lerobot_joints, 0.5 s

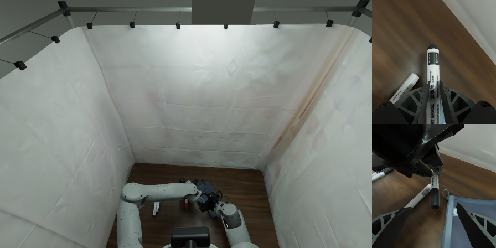R joints -108 -72 86 -117 0 36 36, 399 -74 90, 62 58 -53, 64 -76 -9, 69. L joints 12 -72 19 -91 -156 -42 57, 483 -1 67, 52 3 -85, 61 -72 35, 16. Camera -64 -1 1250, 69 1 -72, -1 -100 -2
{"right_j1.pos": -107.7, "right_j2.pos": -72.4, "right_j3.pos": 86.0, "right_j4.pos": -117.1, "right_j5.pos": 0.0, "right_j6.pos": 36.1, "right_j7.pos": 36.5, "right_grip.pos": 83, "left_j1.pos": 12.4, "left_j2.pos": -72.3, "left_j3.pos": 19.5, "left_j4.pos": -91.1, "left_j5.pos": -155.6, "left_j6.pos": -41.9, "left_j7.pos": 57.3, "left_grip.pos": 19}

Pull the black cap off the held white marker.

{"right_j1.pos": -102.7, "right_j2.pos": -75.0, "right_j3.pos": 82.1, "right_j4.pos": -110.3, "right_j5.pos": -1.9, "right_j6.pos": 34.4, "right_j7.pos": 34.6, "right_grip.pos": 36, "left_j1.pos": 12.4, "left_j2.pos": -72.3, "left_j3.pos": 19.5, "left_j4.pos": -91.1, "left_j5.pos": -155.6, "left_j6.pos": -41.9, "left_j7.pos": 57.3, "left_grip.pos": 0}
